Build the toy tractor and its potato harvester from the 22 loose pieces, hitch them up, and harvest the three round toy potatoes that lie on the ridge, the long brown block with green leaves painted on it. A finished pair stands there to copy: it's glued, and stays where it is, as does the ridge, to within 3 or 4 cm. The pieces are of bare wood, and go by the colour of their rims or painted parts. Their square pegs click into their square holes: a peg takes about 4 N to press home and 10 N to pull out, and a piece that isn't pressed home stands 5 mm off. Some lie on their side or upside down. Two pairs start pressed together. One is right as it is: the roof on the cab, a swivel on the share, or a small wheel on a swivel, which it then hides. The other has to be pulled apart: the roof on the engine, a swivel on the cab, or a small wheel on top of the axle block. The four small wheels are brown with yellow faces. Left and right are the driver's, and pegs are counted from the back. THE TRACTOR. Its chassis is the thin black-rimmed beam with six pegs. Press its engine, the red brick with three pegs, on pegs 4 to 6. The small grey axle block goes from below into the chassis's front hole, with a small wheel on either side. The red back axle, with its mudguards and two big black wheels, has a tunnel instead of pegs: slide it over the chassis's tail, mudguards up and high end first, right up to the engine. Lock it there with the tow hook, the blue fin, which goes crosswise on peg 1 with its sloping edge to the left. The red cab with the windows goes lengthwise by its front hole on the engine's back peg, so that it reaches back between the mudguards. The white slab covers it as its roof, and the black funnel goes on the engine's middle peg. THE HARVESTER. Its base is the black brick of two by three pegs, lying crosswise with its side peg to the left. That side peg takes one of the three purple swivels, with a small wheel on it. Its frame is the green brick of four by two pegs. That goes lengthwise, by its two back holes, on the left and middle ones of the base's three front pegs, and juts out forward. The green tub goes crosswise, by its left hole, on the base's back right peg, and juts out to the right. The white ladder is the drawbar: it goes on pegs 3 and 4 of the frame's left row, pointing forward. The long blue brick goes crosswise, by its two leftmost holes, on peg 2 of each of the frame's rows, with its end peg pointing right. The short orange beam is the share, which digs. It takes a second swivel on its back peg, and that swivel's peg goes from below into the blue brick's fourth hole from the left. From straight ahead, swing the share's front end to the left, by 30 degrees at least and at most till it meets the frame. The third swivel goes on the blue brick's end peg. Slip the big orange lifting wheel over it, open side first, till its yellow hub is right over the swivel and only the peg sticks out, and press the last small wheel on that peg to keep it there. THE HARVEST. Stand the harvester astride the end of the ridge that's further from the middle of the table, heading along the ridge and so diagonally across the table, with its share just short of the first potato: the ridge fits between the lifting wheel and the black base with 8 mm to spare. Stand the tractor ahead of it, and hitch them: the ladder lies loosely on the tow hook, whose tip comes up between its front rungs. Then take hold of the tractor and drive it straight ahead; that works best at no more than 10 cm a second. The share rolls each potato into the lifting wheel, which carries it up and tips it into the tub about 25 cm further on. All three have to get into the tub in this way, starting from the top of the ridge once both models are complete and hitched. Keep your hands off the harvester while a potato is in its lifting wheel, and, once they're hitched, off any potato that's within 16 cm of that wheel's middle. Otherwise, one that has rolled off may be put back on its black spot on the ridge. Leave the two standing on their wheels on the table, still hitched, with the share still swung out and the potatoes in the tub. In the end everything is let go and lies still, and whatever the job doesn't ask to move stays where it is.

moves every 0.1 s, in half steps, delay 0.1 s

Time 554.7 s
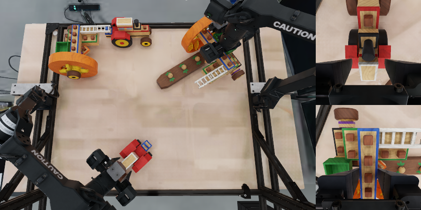C579 R556668330500600501415500448032 L469673227536587533432500574056

L503506503
L503508503
L503508503
L503508505
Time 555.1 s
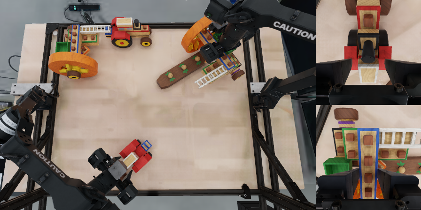C579 R556668330500600501415500448032 L469675228536587533432500574056

L503506503
L501508502
L502504501500500500460
L500502500500500500460
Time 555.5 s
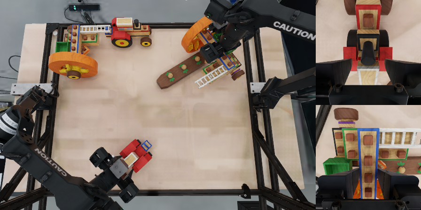C579 R556668330500600501415500448032 L470676229537587533432500574050

L500498500500500500460
L499500502500500500469
L500498500500500500469
L499500502502500501469
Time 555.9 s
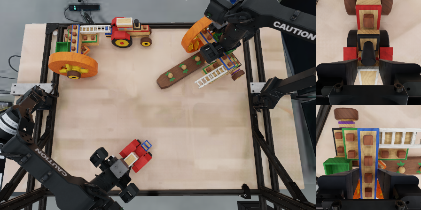C579 R556668330500600501415500448032 L470676229537587533432500574031

hold
hold
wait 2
L501472502
L501444502
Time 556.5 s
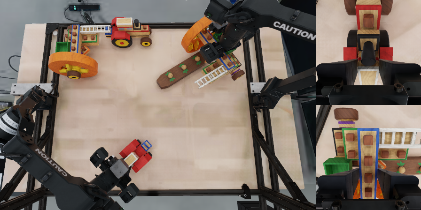C579 R556668330500600501415500448032 L470676229536587533432500574031

L514432510498502499490
L527438522
L522464517
L507486506
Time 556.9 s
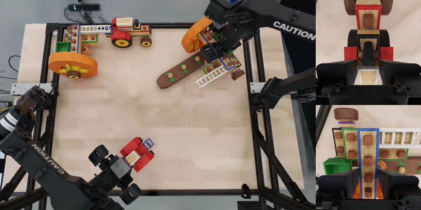C579 R556668330500600501415500448032 L473665231536587533433499574031

hold
hold
L502496501
L502494499
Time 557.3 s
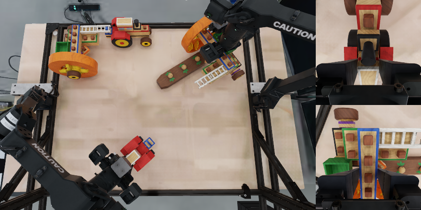C579 R556668330500600501415500448032 L473664231536587533433499575031

L502496501
hold
hold
hold
